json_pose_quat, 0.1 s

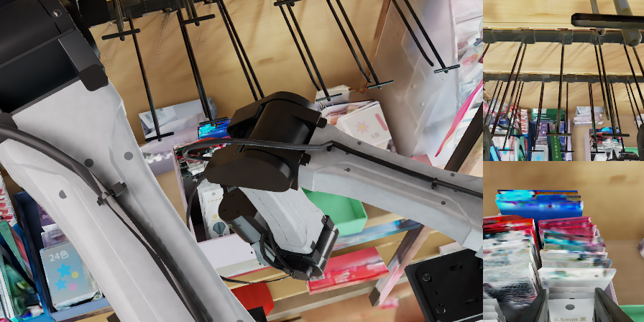R 332 20 258, 91 -2 -42, -2 -100 1, 32. L 278 242 825, 84 2 -54, 2 -100 1, 98. Camera -146 162 1227, 46 -13 -88, -27 -96 0
{"right": {"position": [0.332, 0.020, 0.258], "rotation": [0.010, 0.842, -0.006, 0.539], "gripper": 0.032}, "left": {"position": [0.278, 0.242, 0.825], "rotation": [0.003, -0.877, -0.011, -0.480], "gripper": 0.098}}

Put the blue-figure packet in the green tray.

{"right": {"position": [0.330, 0.027, 0.267], "rotation": [0.004, 0.842, -0.009, 0.540], "gripper": 0.028}, "left": {"rotation": [0.003, -0.877, -0.010, -0.480]}}
